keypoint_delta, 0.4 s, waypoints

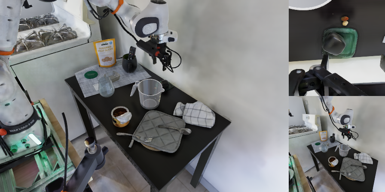R 81 538 858, 7 99 10, -62 -4 79, 74. Camera 691, 0 66 75, 100 1 0

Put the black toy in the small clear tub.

R515486495505498487500505494
